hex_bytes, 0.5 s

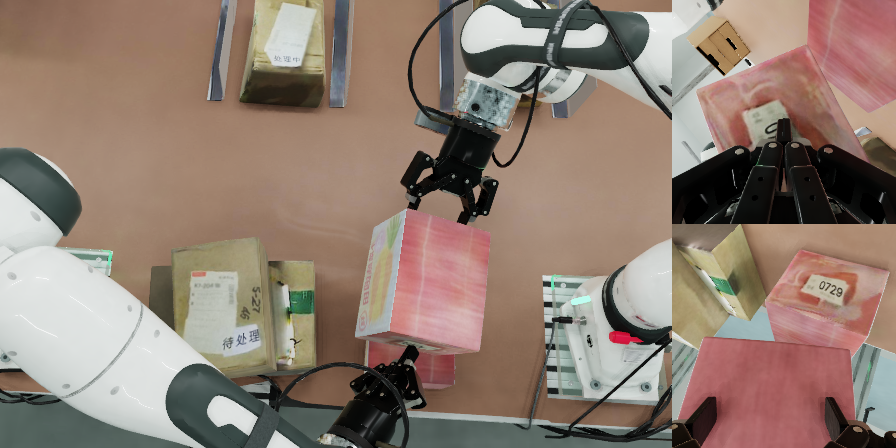R 159 918 298, -36 49 -79, 89 42 -14, 89. L 117 915 103, 53 36 76, -69 70 15, 1. Camera 1160, 1 95 31, 100 -1 0

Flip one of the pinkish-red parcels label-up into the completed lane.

8AC7CC5DF98F61C45900068E7D799963D6D3BC7FFE
